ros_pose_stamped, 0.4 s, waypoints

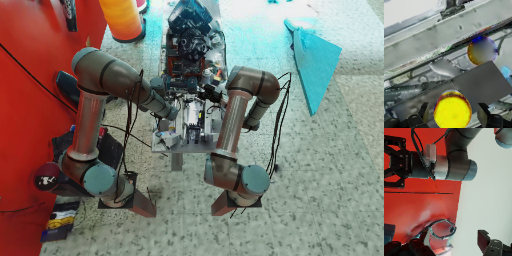R 616 -85 226, 25 90 36, -10 -35 93, 72. L 527 131 61, -1 0 -100, -91 42 1, 71. Camera -189 -34 1203, 47 -2 -88, -1 -100 2
right_pose: {position: {x: 0.6160, y: -0.0846, z: 0.2256}, orientation: {x: 0.078, y: 0.559, z: 0.818, w: 0.112}}
right_gripper: {position: 0.0721}
left_pose: {position: {x: 0.5268, y: 0.1310, z: 0.0606}, orientation: {x: 0.540, y: -0.842, z: -0.001, w: 0.004}}
left_gripper: {position: 0.0713}

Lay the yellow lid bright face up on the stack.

right_pose: {position: {x: 0.6161, y: -0.0848, z: 0.2260}, orientation: {x: 0.078, y: 0.557, z: 0.819, w: 0.111}}
right_gripper: {position: 0.0723}
left_pose: {position: {x: 0.5272, y: 0.1308, z: 0.1510}, orientation: {x: 0.538, y: -0.843, z: -0.003, w: 0.001}}
left_gripper: {position: 0.0716}
